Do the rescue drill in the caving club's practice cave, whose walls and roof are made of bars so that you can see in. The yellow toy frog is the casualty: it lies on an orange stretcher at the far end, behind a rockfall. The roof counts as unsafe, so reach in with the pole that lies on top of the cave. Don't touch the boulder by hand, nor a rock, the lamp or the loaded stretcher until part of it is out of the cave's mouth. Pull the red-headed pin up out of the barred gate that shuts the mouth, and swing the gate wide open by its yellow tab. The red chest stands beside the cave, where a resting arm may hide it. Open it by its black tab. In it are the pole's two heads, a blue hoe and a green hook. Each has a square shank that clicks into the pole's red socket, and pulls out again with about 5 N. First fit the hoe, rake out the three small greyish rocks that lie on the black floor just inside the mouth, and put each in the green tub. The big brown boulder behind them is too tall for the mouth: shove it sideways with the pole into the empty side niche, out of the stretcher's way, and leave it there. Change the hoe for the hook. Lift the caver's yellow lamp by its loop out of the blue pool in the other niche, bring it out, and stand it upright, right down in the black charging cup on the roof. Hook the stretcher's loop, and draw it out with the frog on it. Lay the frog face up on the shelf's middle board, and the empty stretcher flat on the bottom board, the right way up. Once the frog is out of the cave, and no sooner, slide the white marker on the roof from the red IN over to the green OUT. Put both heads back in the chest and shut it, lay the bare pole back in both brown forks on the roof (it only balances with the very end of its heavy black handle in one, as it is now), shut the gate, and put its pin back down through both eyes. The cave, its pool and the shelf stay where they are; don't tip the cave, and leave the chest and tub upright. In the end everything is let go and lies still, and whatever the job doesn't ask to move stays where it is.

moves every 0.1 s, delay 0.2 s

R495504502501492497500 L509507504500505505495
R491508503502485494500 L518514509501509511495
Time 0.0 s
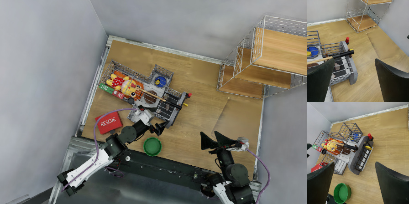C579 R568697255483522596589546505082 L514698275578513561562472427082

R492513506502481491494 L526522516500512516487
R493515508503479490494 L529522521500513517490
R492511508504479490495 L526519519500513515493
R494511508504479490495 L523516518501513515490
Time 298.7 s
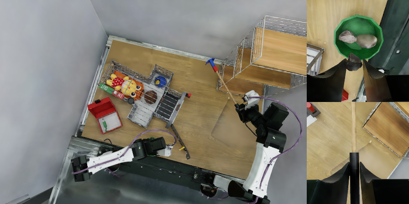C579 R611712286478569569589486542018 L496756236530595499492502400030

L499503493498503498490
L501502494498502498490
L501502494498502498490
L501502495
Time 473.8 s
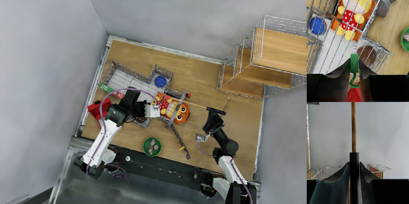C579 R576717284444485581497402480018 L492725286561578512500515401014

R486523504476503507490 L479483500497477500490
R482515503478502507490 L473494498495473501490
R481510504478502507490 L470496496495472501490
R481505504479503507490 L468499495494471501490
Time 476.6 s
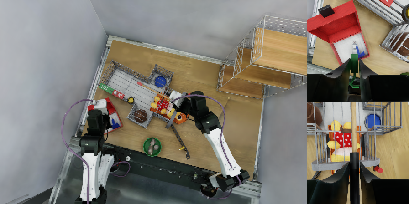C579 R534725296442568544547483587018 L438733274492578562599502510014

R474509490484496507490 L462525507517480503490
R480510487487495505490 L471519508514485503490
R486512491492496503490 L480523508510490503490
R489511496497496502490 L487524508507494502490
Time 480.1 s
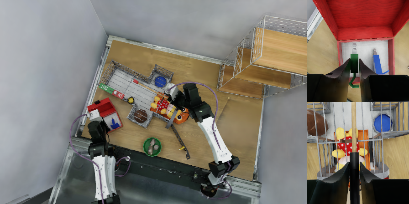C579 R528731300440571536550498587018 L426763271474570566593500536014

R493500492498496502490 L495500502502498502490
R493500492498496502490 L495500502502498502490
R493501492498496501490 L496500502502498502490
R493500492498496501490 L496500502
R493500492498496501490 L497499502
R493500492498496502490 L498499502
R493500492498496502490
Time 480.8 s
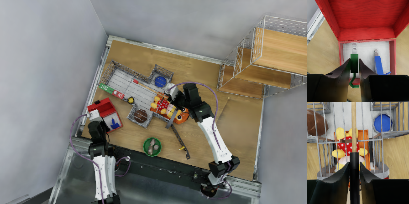C579 R528731300440571536550498587018 L425763271473570566593501537014

R493500492498496501490
R493500492498496501490
R493500492498496501490
R493500492498496502490
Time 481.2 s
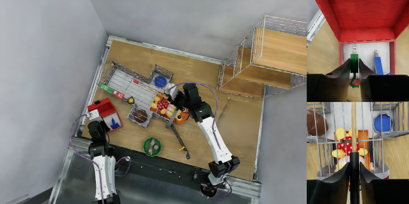C579 R528731300440571536550498587018 L425763271472569567593501538014

R493500492498496502490
R493500492498496501490
R493501492498496501490
R493500492498496501490
R494500492498496501490
R494500493498496502490
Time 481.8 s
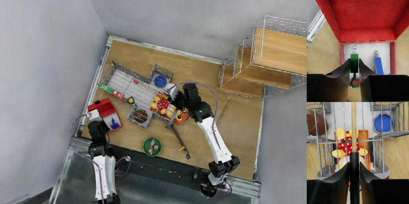C579 R528731300440571536549498587018 L425763272472569567593501538014

R495500493498496502490
R495500493498496502490
R495500493498496501490
R495501493498497501490
R495501493498497501490
R495501493498497501490
R495501493498497501490
R495501493498497501490
R495501493498497501490
R496501494498497501490
R498501495
R500501497
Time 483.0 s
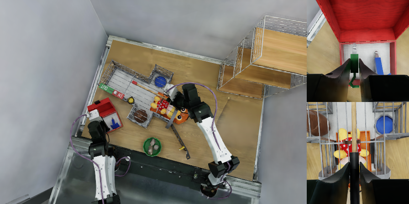C579 R526731299439571535548499588018 L425763272472569567592501538014

hold
hold
hold
hold
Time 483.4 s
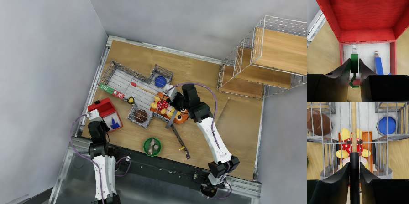C579 R526732298437571532546500589018 L425763271472569567592501538014

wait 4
R499498504503500503490 L499503500501499500490
R497497507505500507490 L498506499501498500490
R499502506506500508490 L498512498502497500490
R501500505507501508490 L498514498502496500490
R504493505507502507490 L498514500502497501490
R505487504507502505490 L498511502
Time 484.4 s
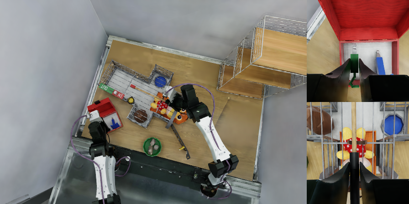C579 R525738297435570529544503590018 L424766270471569567592501539014

R504487504506502504490 L499509504
R504490503505502503490 L499509505
R503495502504502502490 L500511504
R503500501503503500490 L501512503501501500490
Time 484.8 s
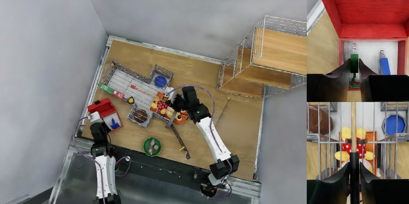C579 R525740297433568530544503590018 L424770270469569566591501542014

R504501501502503500490 L501508502
R504501501502503500490 L501504502
R504501501 L502500503500502500516
R504501501 L502500503500502500516
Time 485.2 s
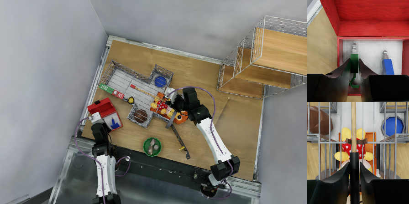C579 R525740297432566532544502590018 L424774269469568566591501542014

R504501501 L502500502500502500515
R504501501 L502500502
R504501501 L502500502
R503501501 L502500502
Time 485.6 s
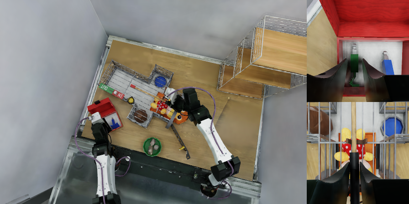C579 R525740297432566532544501590018 L424774270469568566591501542029

R503502501 L502500502
R503502501 L502500501
R503502500 L502500501
R503502500 L502500501
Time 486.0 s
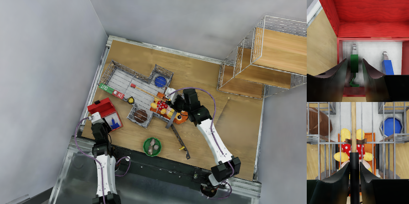C579 R525740297432565534545501589018 L424774270469568566591501542029

R503502500 L502500501
R503502500 L503497496497502499500
R503502500 L504493492494501498500
R503502500 L504483491494501498500
R503502500 L503470494496501499500
R503502500 L500459503501500501500
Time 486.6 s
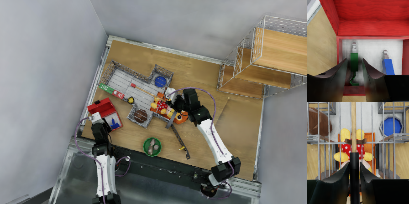C579 R525740298432565534545501589018 L424774269469570565591501542029

R502501500 L498455509505500502500
R502501499 L497459511506499503500
R502501499 L497460517508499504506
R502501500 L498460522510499505506
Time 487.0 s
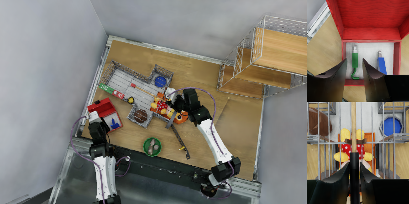C579 R525740298432565534545501589018 L423763270468568567590501543029

R502501500 L499458528513499505505
R502501500 L498463526512499505500
R502501500 L497458530515498505507
R502501500 L497454533517498506506
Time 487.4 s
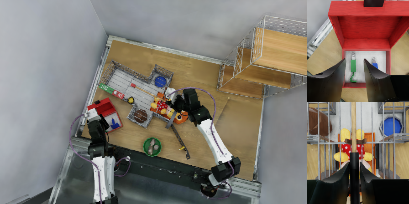C579 R525740298432565534545501589018 L423756275467563570591501542034

R502501499 L498450535519498507505
R502501499 L498453533518499506500
R502501500 L498459531516499505505
R502501499 L498465529513500505505
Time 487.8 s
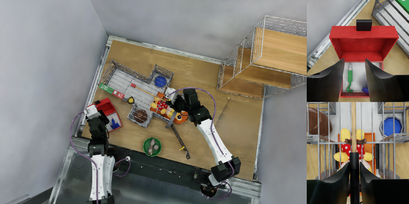C579 R525740298432565534545501589018 L423748282464553577591501542040

R502501499 L499470528511501505500
R502501499 L500474522509501504500
R502501499 L499479518507500503500
R502501499 L498482514506500503500
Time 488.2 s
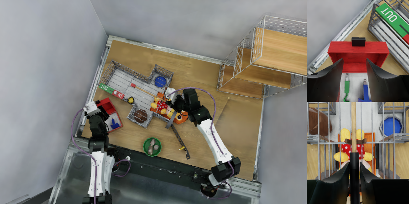C579 R525740298432565534545501589018 L423743289462545581591500542045

R502501500 L498486513505501503500
R502501499 L498489512504501502500
R502501499 L497492511504501502500
R502501499 L498495510503501502500
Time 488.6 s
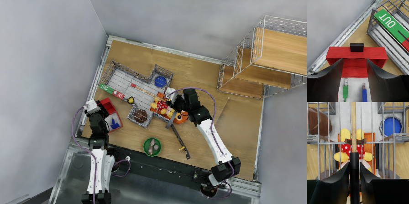C579 R525740298432565534545501589018 L423743292462543582590500543045

L498495508502501502500
L499496506
L500496504
L500495503
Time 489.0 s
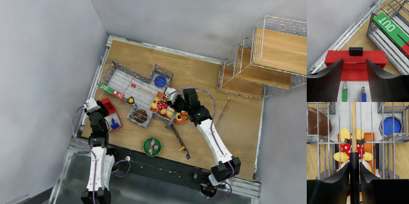C579 R525740298432565534546501589018 L422743294461542582590500543045

L500495502
L500495502
L500495502
L500495503
L500495502
L500495502
L500496502
L500496502
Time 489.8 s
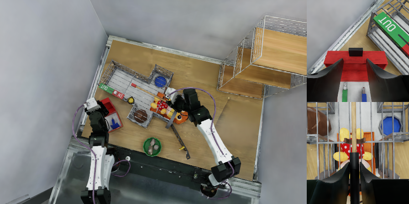C579 R526740298433566535546500589018 L422743295461542582590501543045

L500496502
L500496502
L500496502
L500496502
L501497502
L501497502
L501497501
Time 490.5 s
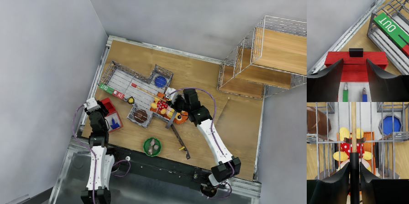C579 R526740298433566535546500589018 L422743295461542582591501542045

L501498501
L501498501
L501498501
L501498501
L501498501
L501498501
L501498501
L501498501
L500498501
L500498501
L500498501
L500498501
L500498501
L500498501
L500498501
L500498501
L500498501
L500498501
L500498501
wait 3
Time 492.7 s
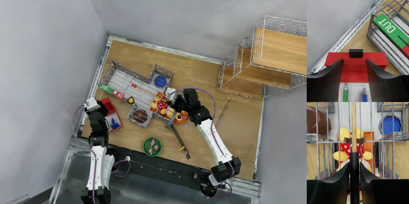C579 R526740298433566535546500589018 L422743295461541582591501542045

hold
R499501500500500500531 L500498503502501500500
R499501500500500500531 L499497507
R499500500500500500528 L498497511503501500500
R496494505503499501500 L496499513
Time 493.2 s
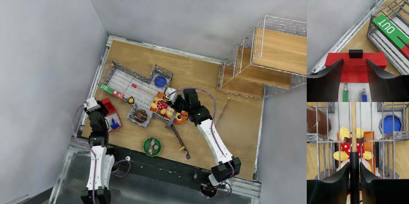C579 R527741297434567533546501589032 L422742296461541583591501542045

R493491509505499502500 L495499514
R492490510506499502500 L495500513
R497491503501499500500 L494501512
R501492495496499497500 L494499512
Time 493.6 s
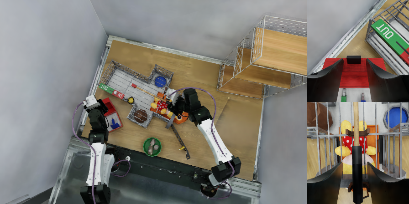C579 R528743295435569531547504588047 L421743299462541583591500542045

R502481494496499498500 L495500508501501501500
R502473495497499498500 L497501504500500500500
R501466503500502500500 L498500501500500500495
R500460511503504501500 L498499500500500500495
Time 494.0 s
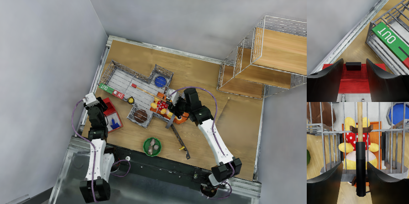C579 R529740292436572527546508588047 L420744302462541583591500542045

R504466512503512500500 L499500500500500500495
R509474510502519498500 L498500499500500500495
R513487508501525497500 L499501499500500501495
R515487507503529498500 L499501499499500501495
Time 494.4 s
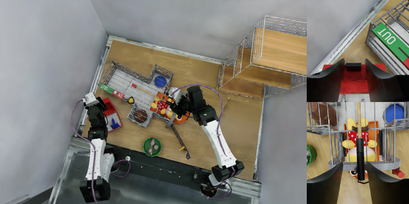C579 R532731292439574529550508586047 L420744302462540583591500541040

R515484504504530498495 L499501499499500501495
R513480505506530499495 L499501499499500500495
R512479507507530499495 L499501499499500500495
R511483504506529499500 L499501499499500500495
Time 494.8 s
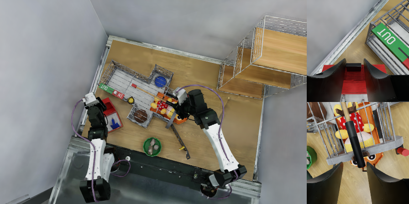C579 R539733288453581536570510570045 L420744302462540583591500541033

R510486501505528498500 L499501499499500500495
R511487500504528498500 L500502499499500500495
R513487498503529498495 L501502494498500500495
R514488497503529497495 L502502490496499500495
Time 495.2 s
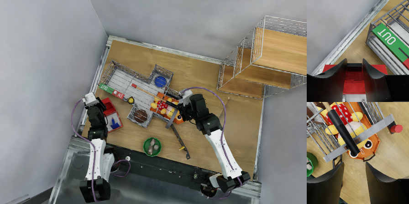C579 R546733285468584543586507550042 L420744302462540583591500541030

R515488496503529497495 L503500485496499500508
R514488496503529496500 L504497481496499500500
R515488496503529497495 L505496479497499500500
R515487496504530496500 L505496479497498500500
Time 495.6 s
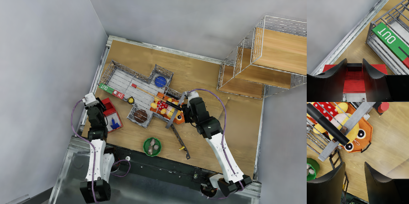C579 R551733280484588546596503527037 L420743301462541583591500541030

R515485497504530496495 L505498479497498500500
R515482498505529496500 L505499479497497500500
R514481500506529497500 L505501478497497500500
R514480503507529497500 L505503478497497500500
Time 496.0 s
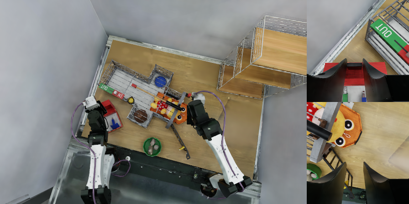C579 R557733275502591542600497501032 L422740297463540584592501540030

R512485507508529497500 L504505477497497500500
R511489510509529497500 L504507477497497500500
R509506517510526498495 L503509476497496500500
R506521523511522499495 L503511476497496500500
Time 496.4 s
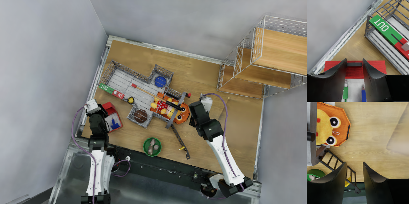C579 R562731271515591538597493477032 L424738292463540584592501540030

R503534526511515499500 L503514476496496500500
R499540527511509500500 L502516475495496500500
R497537529512506500500 L502518475493496499500
R495533531513504500500 L502519475491496498500
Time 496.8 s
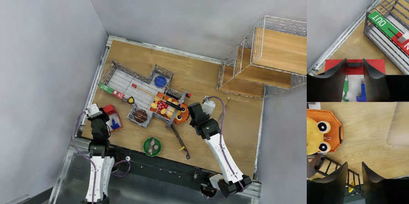C579 R565739270524591534592490461027 L427737287463539585592500540030

R491529531513503500500 L503517477491496498500
R489527532512503500500 L503513479491496498500
R484520534512503502500 L502512483492497498500
R479514536513502504500 L501512487493498498500
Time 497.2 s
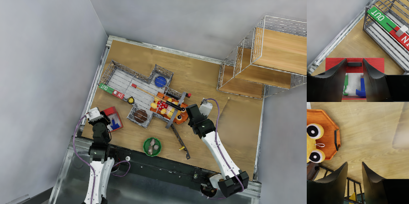C579 R566750270525591533591490460027 L429736283464539585592499540030

R482506532513502503500 L499511491495498499500
R485502527511501503500 L499511492495498499500
R488500522510501502500 L499511492495498499516
R489500519508501501500 L499511492495498499516
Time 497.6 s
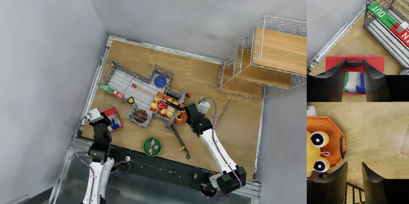C579 R564756275524590536590493458027 L429737281463541583592499540030

R490501518507501501500 L499510492496498499513
R490500517507501501500 L499509493496498500500
R490500517507501501500 L499508494497498500500
R490500517507501501500 L499508494497499500500
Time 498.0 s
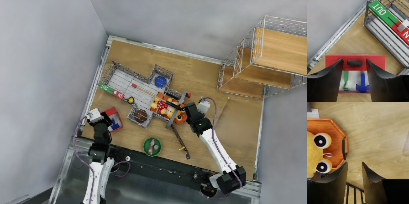C579 R563756275523590538590494458027 L429737281463543583591499541045

R490500517507501501500 L497507494497498500500
R490500517507501501500 L497507494497498500500
R491500516507501501500 L498508494497498500500
R493498513506501500500 L498508494497498500500
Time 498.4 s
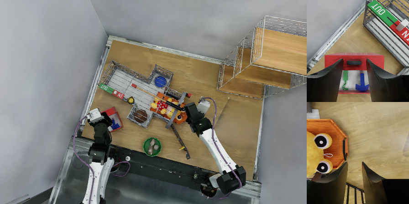C579 R563756276523589538590495457027 L430737281464543583592499540045

R496496510505501500500 L498508494497498500500
R499496508504501499500 L499508493491499498500
R500496507503500499500 L501507492486500496500
R500496506503500499500 L500501494482500493500
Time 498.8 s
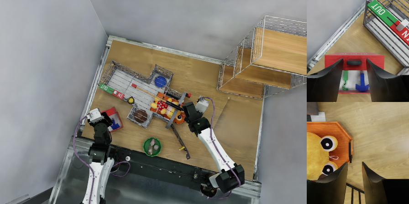C579 R561757278522589541590497457027 L430737281464543583592499540045

R500496506503500499500 L499499496478500492500
R500496506503500499500 L498499496478500491500
R500496505503500499500 L500500495479500491500
R501496505 L502503492481501492500
